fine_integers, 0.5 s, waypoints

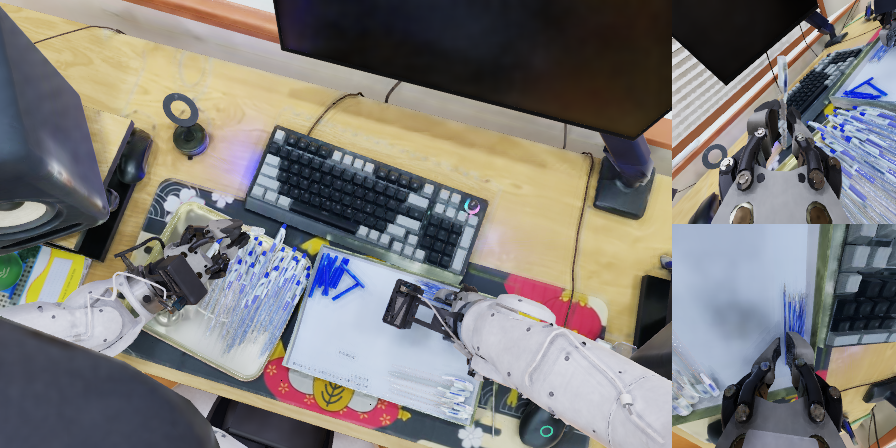R 377 -244 12, 23 25 -94, 97 -4 23, 7. L 373 97 107, 77 -64 9, -50 -67 -55, 8. Camera 205 -112 958, 25 8 -96, 31 -95 0
37652,-24419,1184,-21909,-21611,-5377,661,37338,9684,10740,16632,-12342,22536,793

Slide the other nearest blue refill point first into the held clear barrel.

36533,-24199,1168,-21825,-21269,-4791,672,37351,9691,10765,16629,-12345,22538,0
